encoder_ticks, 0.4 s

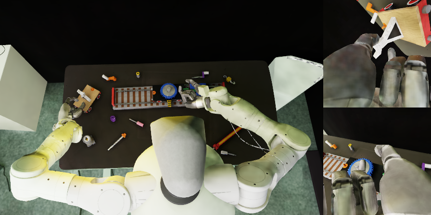R joints 55 -51 22 105 96 -38 3, 490 -73 196, 88 46 -11, 44 -70 57, 33, tips -33 -75 200, -29 -114 200, -15 -76 99, 4 -80 92, 22 -87 79. L joints 115 -76 -66 92 -20 -35 6, 464 458 111, 61 -50 -61, 50 84 -19, 32, tips -35 84 195, -33 123 194, -12 79 97, 5 80 91, 24 86 80. Camera 3 52 1301, 32 -1 -95, -7 -100 -1
2673,1463,2301,3244,3139,1612,2079,33,-33,-75,200,-29,-114,200,-15,-76,99,4,-80,92,22,-87,79,3353,1183,1295,3096,1819,1645,2115,32,-35,84,195,-33,123,194,-12,79,97,5,80,91,24,86,80

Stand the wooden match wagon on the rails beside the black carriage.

2673,1463,2301,3244,3139,1612,2079,34,-33,-76,200,-29,-113,199,-15,-76,100,4,-80,92,22,-87,79,3336,1200,1296,3075,1815,1626,2134,34,-35,84,195,-33,123,194,-12,79,97,5,80,91,24,86,80
